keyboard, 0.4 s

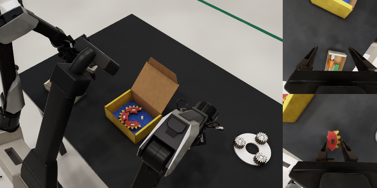R 155 872 508, -2 96 29, 100 1 3, 39. L -231 869 795, 35 92 -18, -44 -1 -90, 97. Camera 964, 0 76 65, 100 0 0

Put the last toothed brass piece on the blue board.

R> a31 w34 x26 L> a41 f5 w17 e4
